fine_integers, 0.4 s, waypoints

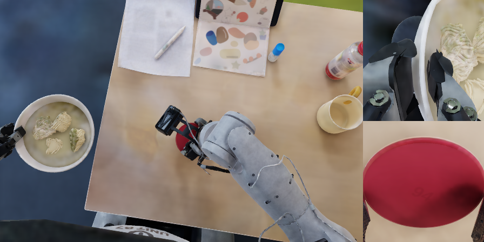R 319 -58 47, 7 30 -95, 90 -43 -6, 87. L 271 398 98, 75 -35 -56, 7 -80 59, 8. Camera 213 -41 920, 17 2 -98, 14 -99 0
31926,-5770,4749,-24696,-15376,-3274,8670,27116,39832,9767,23387,4355,10296,807

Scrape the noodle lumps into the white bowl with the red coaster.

35334,-14931,2703,-27461,-14573,-846,8024,28867,31687,12161,23386,4323,10258,0
